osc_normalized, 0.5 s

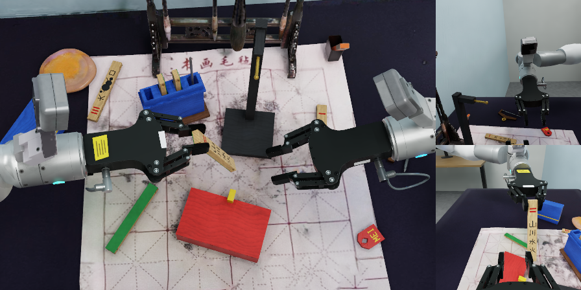R 401 -44 213, -9 96 -26, 100 9 0, 30. L 429 61 245, 15 -98 -14, -99 -15 0, 18. Camera 164 52 808, 41 -3 -91, -6 -100 0

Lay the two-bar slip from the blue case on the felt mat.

[-0.001, 0.002, 0.004, 0.000, 0.000, 0.000, 0.20, -0.125, -0.114, 0.012, -0.125, -0.030, -0.056, 1.00]
